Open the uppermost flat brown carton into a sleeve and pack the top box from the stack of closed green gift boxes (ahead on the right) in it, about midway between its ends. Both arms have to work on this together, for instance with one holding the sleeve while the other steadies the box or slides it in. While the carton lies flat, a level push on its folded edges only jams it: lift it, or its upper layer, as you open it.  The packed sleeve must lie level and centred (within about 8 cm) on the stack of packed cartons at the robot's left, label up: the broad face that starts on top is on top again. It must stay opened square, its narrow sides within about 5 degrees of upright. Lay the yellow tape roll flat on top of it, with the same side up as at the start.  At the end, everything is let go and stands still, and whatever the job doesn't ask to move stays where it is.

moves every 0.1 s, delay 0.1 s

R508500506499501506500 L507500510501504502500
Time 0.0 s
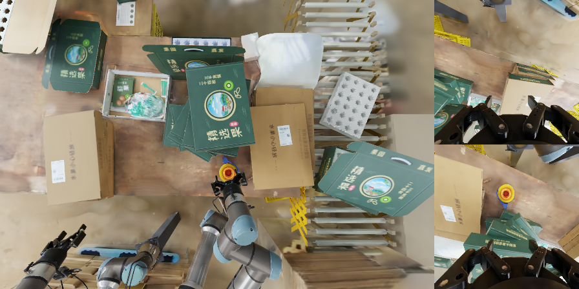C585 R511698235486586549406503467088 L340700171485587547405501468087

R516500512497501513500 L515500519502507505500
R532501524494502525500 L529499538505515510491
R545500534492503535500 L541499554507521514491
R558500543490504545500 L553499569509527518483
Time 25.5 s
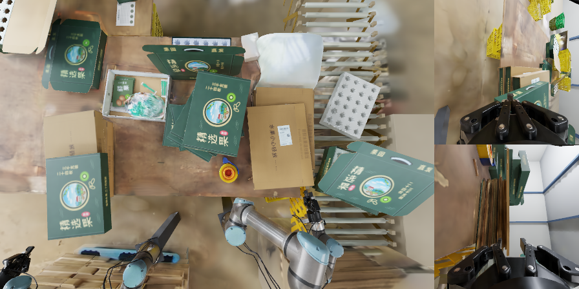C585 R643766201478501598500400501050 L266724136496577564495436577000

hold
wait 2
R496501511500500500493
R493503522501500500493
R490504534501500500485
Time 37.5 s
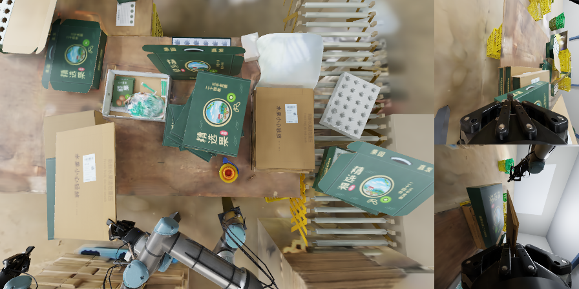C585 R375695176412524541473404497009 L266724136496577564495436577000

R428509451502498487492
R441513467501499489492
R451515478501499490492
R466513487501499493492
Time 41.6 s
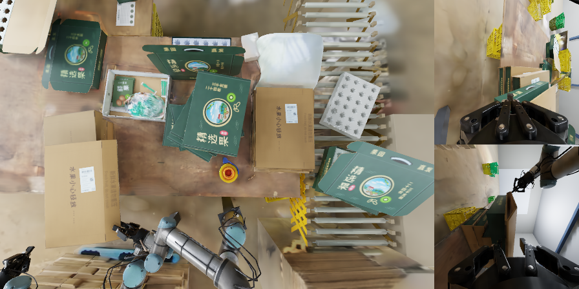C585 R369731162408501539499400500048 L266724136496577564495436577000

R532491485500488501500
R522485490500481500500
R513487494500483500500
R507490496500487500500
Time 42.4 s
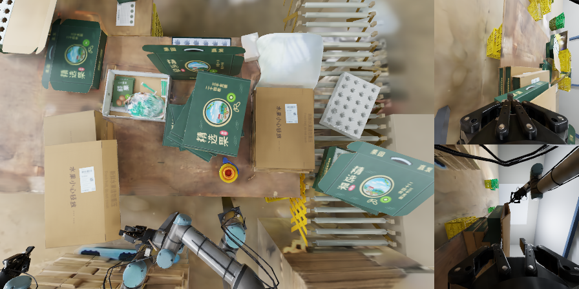C585 R378727157403500523500400500048 L266724136496577564495436577000

hold
hold
hold
hold
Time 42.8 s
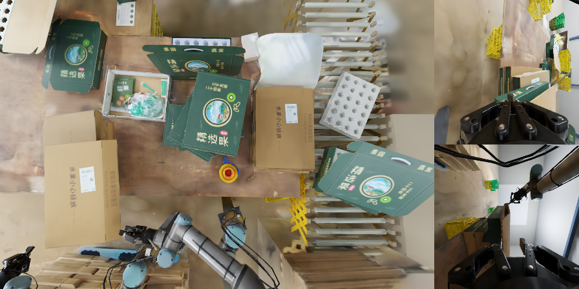C585 R378727158403500522500400500048 L266724136496577564495436577000

hold
R495499505 L508508502
R490497509500501501500 L516516504500501501500
R486496513 L525521506
R483494516500501503500 L531524507
R486494513 L532521506
R490496509 L530517505
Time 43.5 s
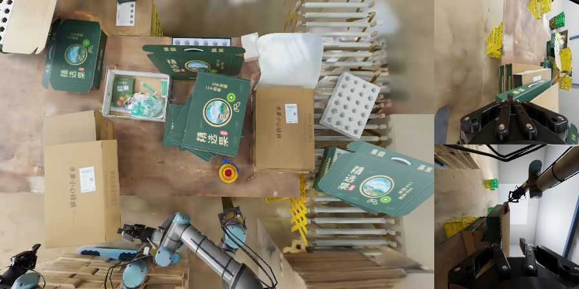C585 R375726160403499523501400500048 L272729138496577564496436577000

R494497505 L526509504
R496498503 L522503503
R498498502 L517494502
R498498501 L513488501
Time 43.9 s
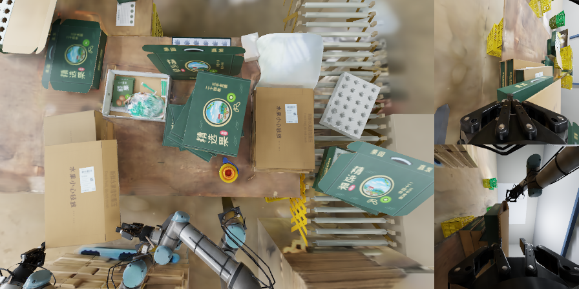C585 R374726162403498524502400500048 L278731139496577564496436577000

R499499501 L511484501
R499499500 L510481501
L512480502
L512480502
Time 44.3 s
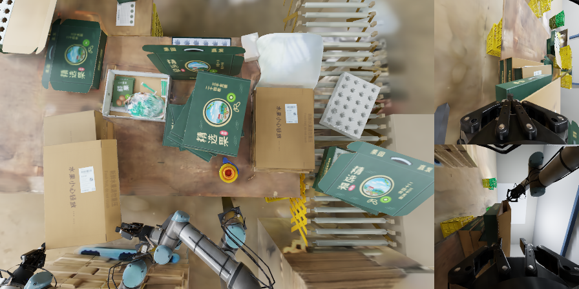C585 R374726162403497523503400500049 L280728139496577564496436577000

L516480502
L519480502
L523481503
L527482503
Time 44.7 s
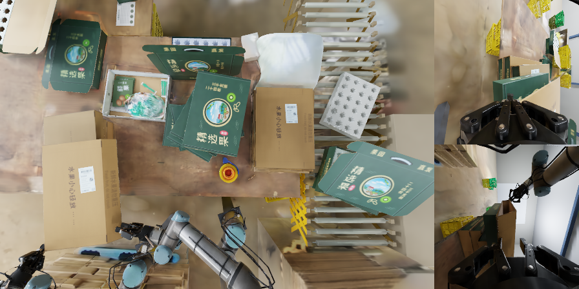C585 R374726162403497523503400500049 L284723139496577564496436577000

L528486503
L528489503
L521493502
L515496502
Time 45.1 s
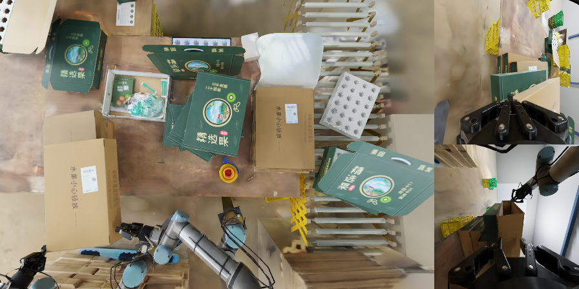C585 R374726162403497523503400500049 L290720140496577564496436577000

L509498501
L505499501
L502500500
hold
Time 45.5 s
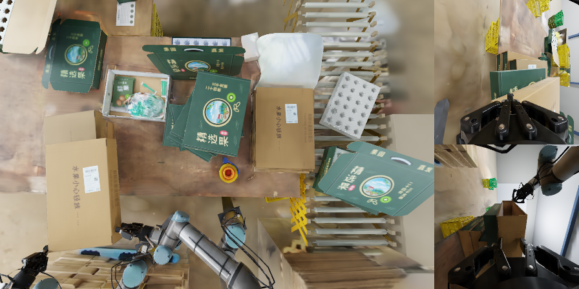C585 R374726162403497523503400500049 L292719140496577564496436577000

L502500500
L503500500
L503500500
L503500500
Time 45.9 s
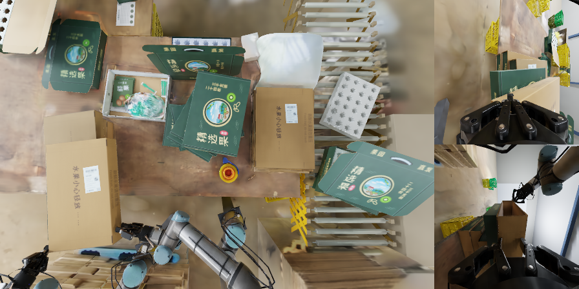C585 R374726162403497523503400500049 L293719140496577564496436577000

L503500500
L503500500
L503500501
L502500501
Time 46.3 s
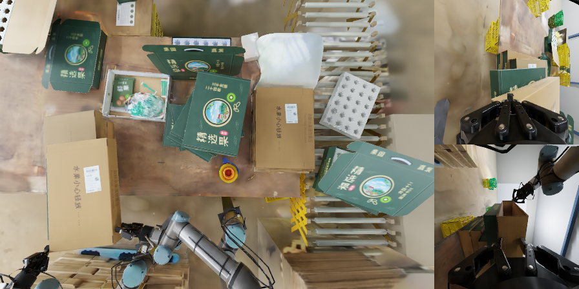C585 R374726162403497523503400500049 L294719140496577564496436577000

L502500501
L502500501
L503500500
L502500500
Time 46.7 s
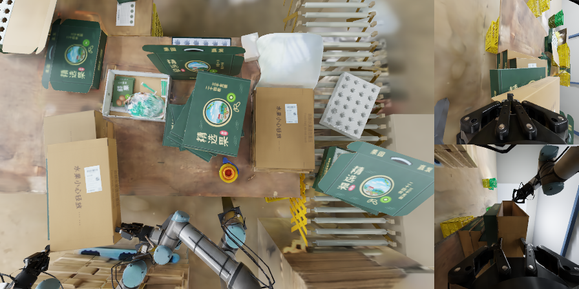C585 R374726162403497523503400500049 L294719141496577564496436577000

L503500500
L503500500
L500500500
hold
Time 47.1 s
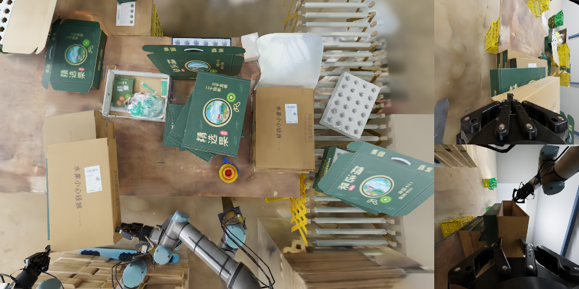C585 R374726162403497524503400500049 L295719140496577564496436577000

L499500500
L498500500
L497500500
L496499499
L496499499
L497499499
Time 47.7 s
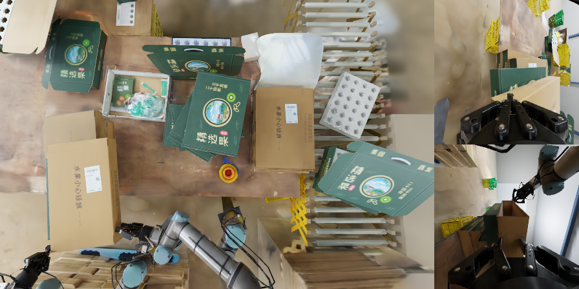C585 R374726162403497523503400500049 L295719140496577564496436577000

L497499500
L498499500
hold
hold
hold
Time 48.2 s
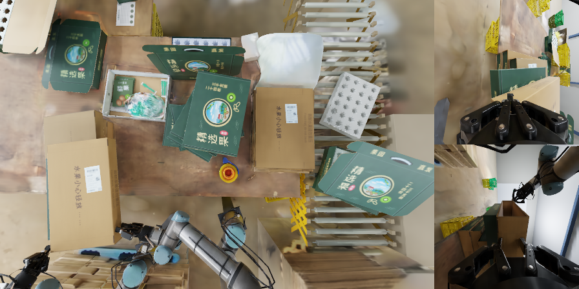C585 R374726162403497523503400500049 L294719140496577564496436577000

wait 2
R499500504500500499539 L494500499500500500532
R499499508500500499539 L488500499500500500532
R499498508500500499539 L483500498500500500540
R500497507500500500539 L481500498500500500540
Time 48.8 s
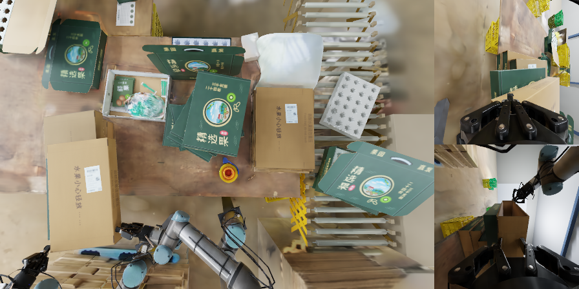C585 R374726162403498523502400500054 L292719140496577564496436577006

R500498505500500500529 L486500498500500500540
R501498503500500500513 L490500499500500500528
R492498502 L495500499500500500516
R484498502500501499500 L498500499500500500514
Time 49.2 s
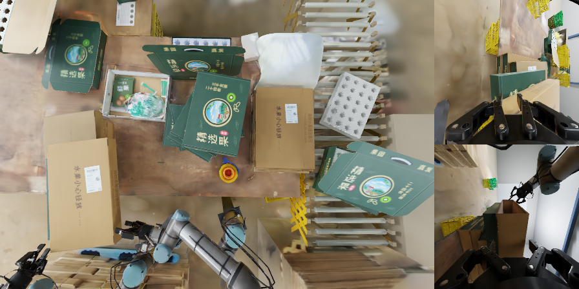C585 R374725163403498523502400500088 L289719140496577564496436577049

R475498503 L499500500500500500506
R468500502500501498500
R468501502
R469501502500501498500
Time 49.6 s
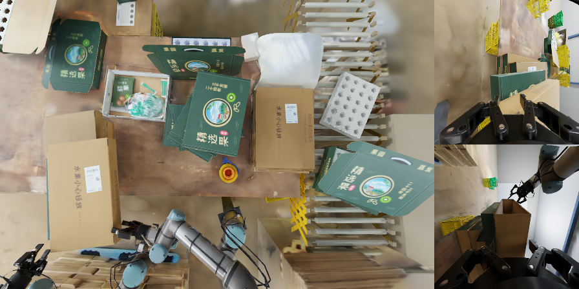C585 R369725164403499524501400500088 L288719140496577564496436577054

R477501502
R484501501
R491500501500501499460
R495500500500501499460
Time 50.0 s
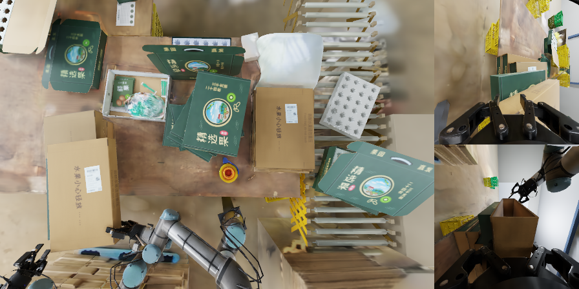C585 R362725164403500524500400500088 L288719140496577564496436577054

R498500500500500499460
hold
R499500500500500500460
R500500500500500500460
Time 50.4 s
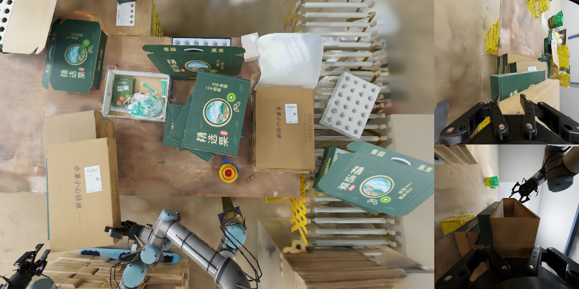C585 R362725164403500525500400500077 L288719140496577564496436577054

R500500500500500500460
hold
R499492509
R498484519
R495481542
R493480563
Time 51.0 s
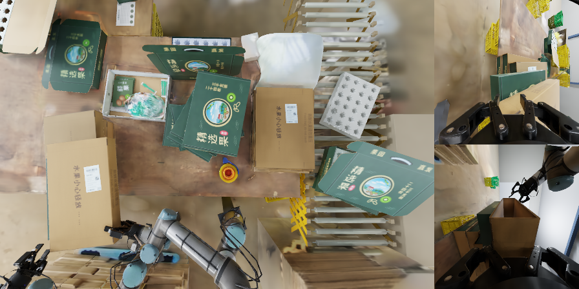C585 R361724167403501525499400500077 L288719140496577564496436577054

R491483584500501501490
R489490599500502501490
R488494609
R488496614499503500490
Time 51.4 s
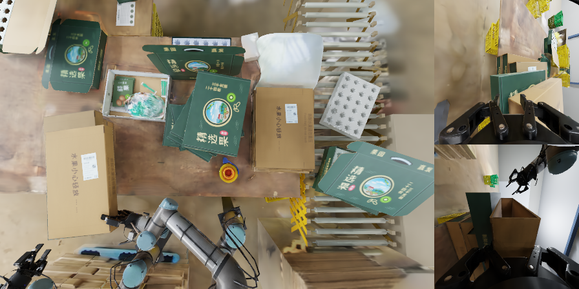C585 R359720184403500525500400500077 L288719140496577564496436577054

R488498617
R488498618
R488499618499502500490 L501491492
R488499619 L502482484
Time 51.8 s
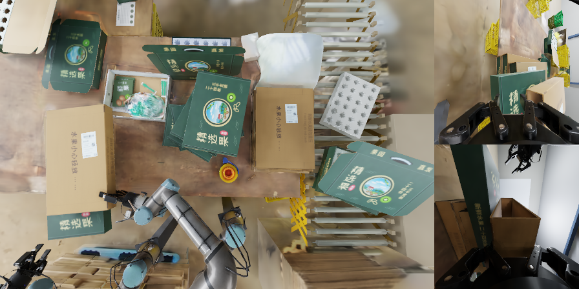C585 R355720211404501527499400501077 L288719140496577564496436577054

R488499619499502501490 L518483486501497500500
R488499619 L533486491503495500500
R488499618499503501490 L554500505506491501500
R488500618 L571515518508488500500
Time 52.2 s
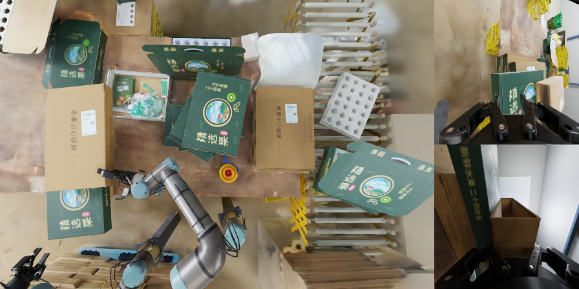C585 R351719239404501528500400502077 L292715137495576565495435576054

R488500618 L567527522508488501500
R488500618500503500490 L559535523507490500500
R485503607 L540543519505493500500
R482507596 L525548515503495500500
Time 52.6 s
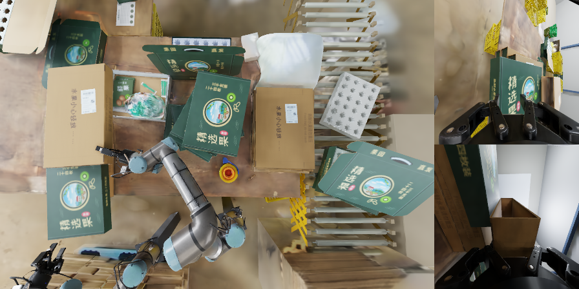C585 R347719270405501531500400502077 L309721142487572568488430571054

R471519569 L513551512502497500500
R460529545 L506553509
R452538525 L503546506
R445543512 L502539503
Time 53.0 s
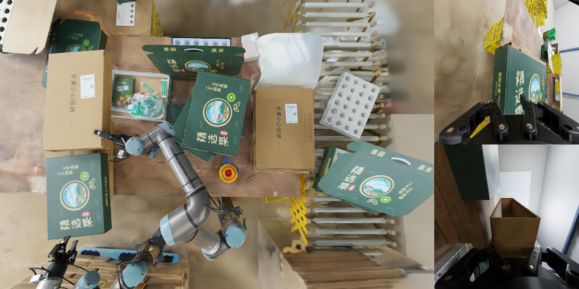C585 R341723286405501531500400502077 L312732145486571569487429569054

R450539504 L501531500
R457534501 L501526498
R470524500 L501523497
R482515500 L501521496
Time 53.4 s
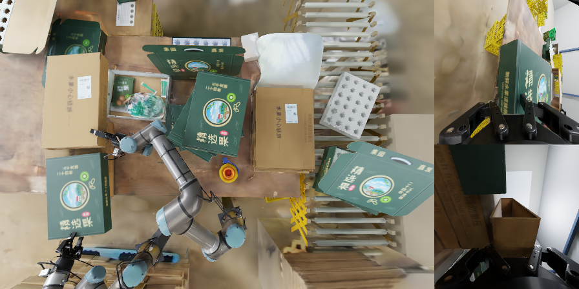C585 R329733287405501532500400502077 L312740145485570570487429569055

R490508500 L501517496
R495503500 L501512497
R498501500 L501508498
L501505499
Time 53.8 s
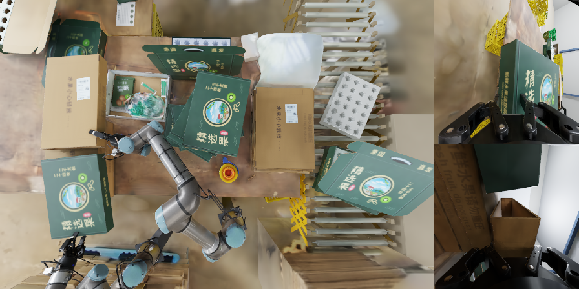C585 R326735287405501532500400502077 L312744144485570570487429569055

L501503499
L500503500
L500502500
L500502500
R503498494500500502490 L500502500
R505498488501500504490 L500502499
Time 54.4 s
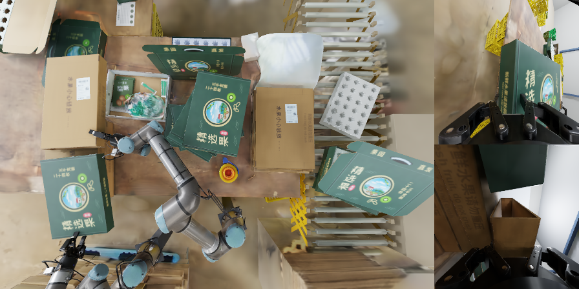C585 R325735287405501532500400502077 L312744144485570570486429569055

R507498482501500505490
R508495479502500506490
R507496479501500504490
R506497480501500503490
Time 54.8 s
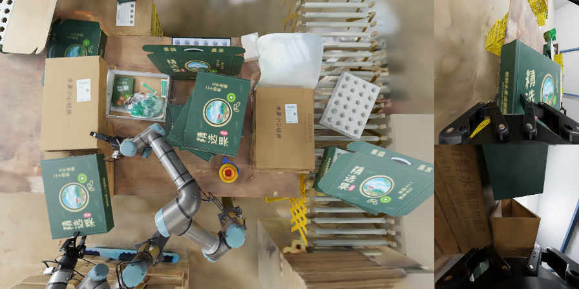C585 R327736283405496532504400501077 L312744144485570570487429569055

R504498481
R503499482
R501496486
R500493490
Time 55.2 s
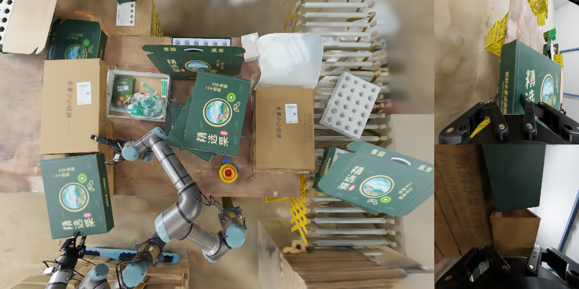C585 R328736279405495532505400501077 L312744144485570570487429569055

R499492493
R499492496
R499492494502500499490
R499493493504500499490
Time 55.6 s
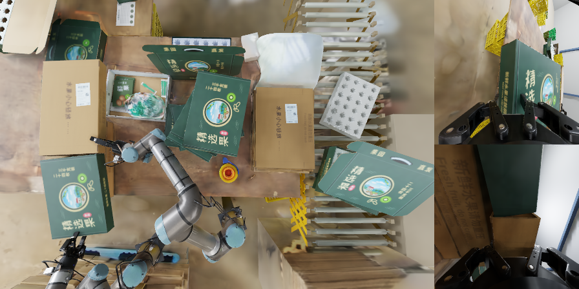C585 R328735278405495532505400500077 L312744144485570570487429569055

R499493490505500499490
R499493488506500499490
R500495486506500499490
R500495484506499499490
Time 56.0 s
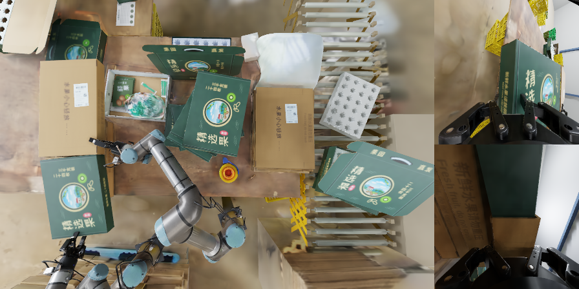C585 R327733276405495531504400496077 L312744144485570570487429569055

R500496483505499499490
R500497482505499499490
R500498476505497499490
R499499470505496498490
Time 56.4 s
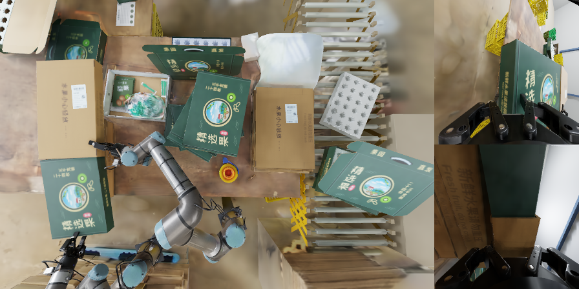C585 R327733272405494531504400492077 L312744144485570570486429569055

R500500465505495498490
R501501462504495498490
R502502459503495498490 L500499504499500500508
R504503457502496498490 L499496509499500500508
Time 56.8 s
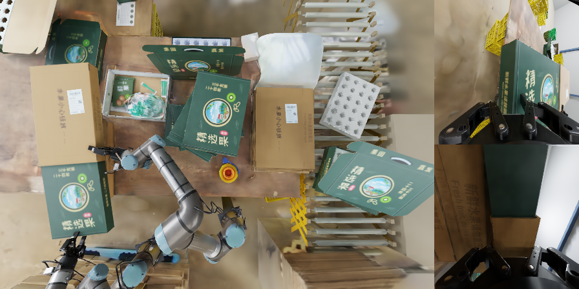C585 R327733264404494527503401488077 L312744144485570570486429569055

R504503459502497499490 L499493513499500500515
R504503462 L498490516500500500515
R503504473499499499490 L498488517500500500516
R502506483497499499490 L498488517500500500514
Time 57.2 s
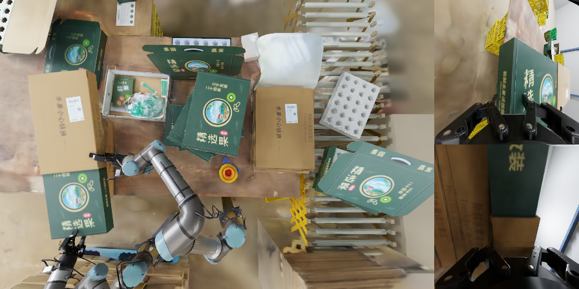C585 R328735255403495525502401487077 L312743147485571569486429570068

R501509491495500499490 L498490513500500500509
R501510496493500499490 L499493509500500500507
R500512499492500499490 L499496505
R500513501492500499490 L499498503
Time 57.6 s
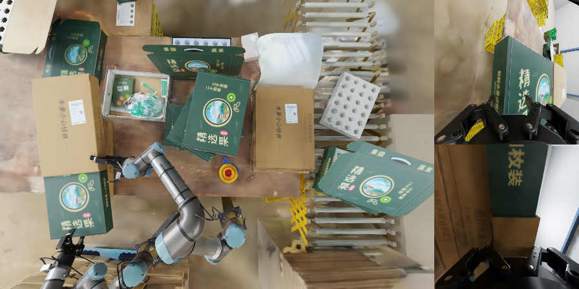C585 R329737253403497525501400491077 L311741150485571569486429570077

R499515502492500498490 L500499502
R499513502492499498490
R499509502494499499490
R500506501496499499490
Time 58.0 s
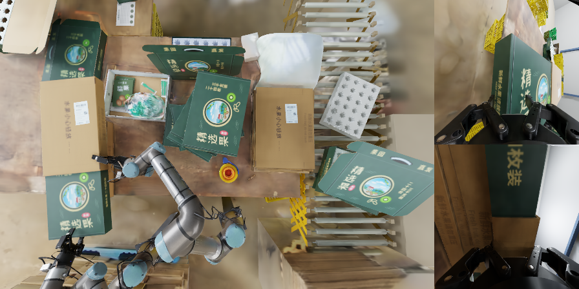C585 R328741253403500525499400497077 L311740150485571569486430570077

R500502501
hold
hold
hold
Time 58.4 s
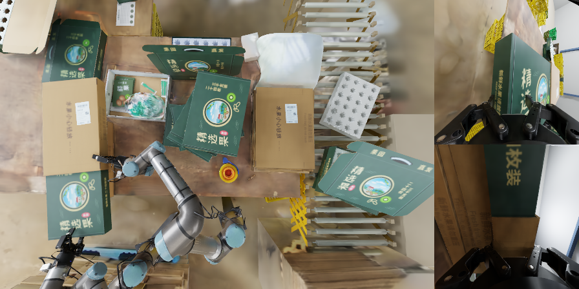C585 R328741254403501524499400499077 L311740151485571569486429570077

hold
R501501500 L499499506501500500500
R501502500 L498497513502501500500
R501502500 L498496520
R501502500 L497496524503501500500
R501502500 L497495531505501501500
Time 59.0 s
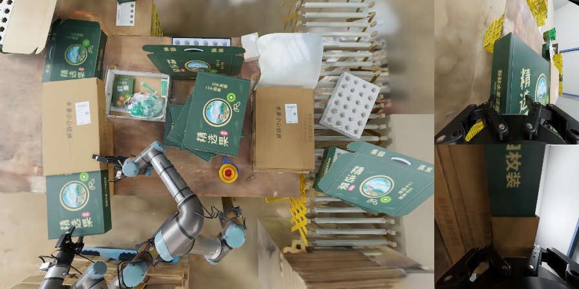C585 R328741254403501524499400499077 L311740153486570570487429569078

L496495535507501501500
L496494539508501501500
L496494541509502501500
L497495543509502501500
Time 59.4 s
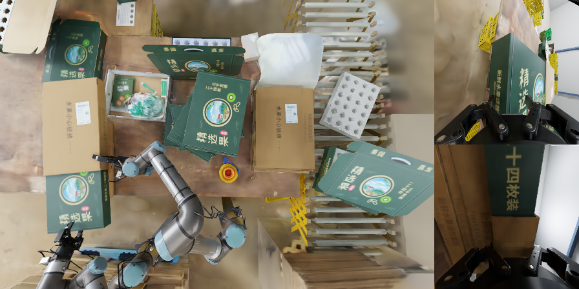C585 R328741254403501524499400499077 L309739162485566574488425565078

L497494543509502501500
L497494544509502502494
L497494544509501502494
L496494543509501502493
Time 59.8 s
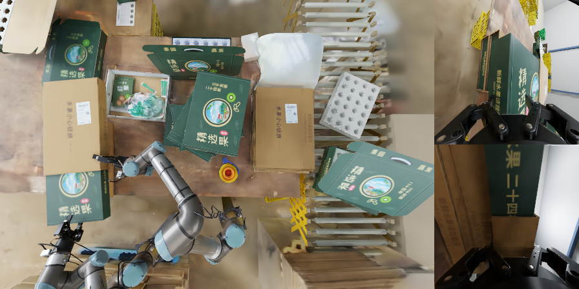C585 R328741254403501524499400499077 L308738172486560578490420559078

L496494543509501502490
L496494543509501501500
L496495543509501501500
L497495543509502501500
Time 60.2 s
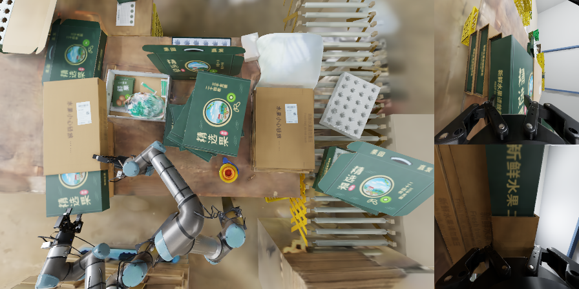C585 R328742254403501524499400499077 L307737181485555582491416554070

L497496543509502501500
L497496541509502502500
L497497540509502501500
L497497538509501501493
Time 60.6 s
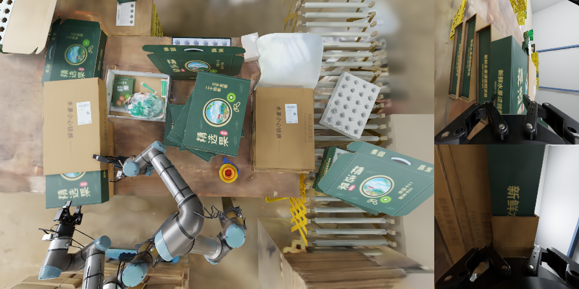C585 R328742254403501524499400499077 L306735192486548587493412547068

L497498537509501501493
L497498537509501501489
L497498537509501501489
L497498537509502501491
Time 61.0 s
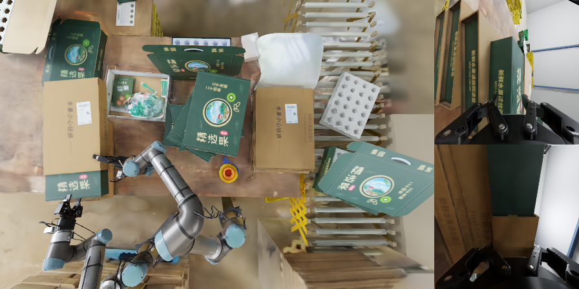C585 R328742254403501524499400499077 L305735201486541590494409541061

L497499536509502501493
L497498536509502501492
L497499536509502501493
L497499536509501501492
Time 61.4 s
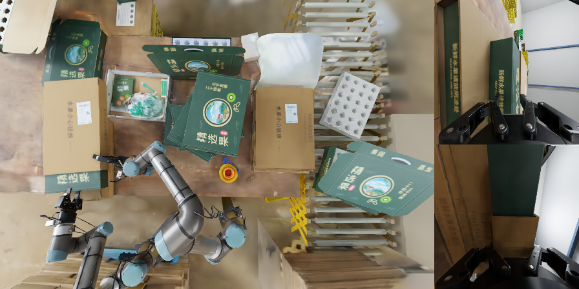C585 R329742254403501524499400499077 L304734209487534593496406534054

L497499536509501501493
L497498535507501501495
L497498534506501501500
L497498532504501501500
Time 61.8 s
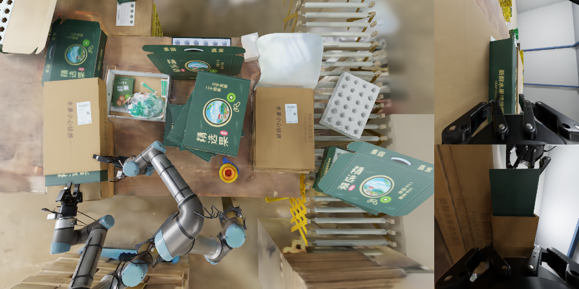C585 R329742254403501524499400499077 L303734218488527595497404527047

L497498531
L497498530
L497497530
L497497530501500500500
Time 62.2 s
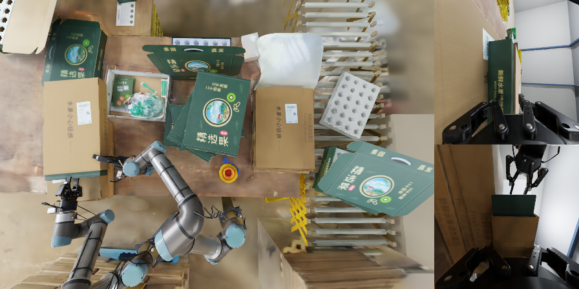C585 R329742254403501524499400499077 L302733225488525596498403525047

L497498530
L497498530
L497498529502500500500
L500500500500500500500
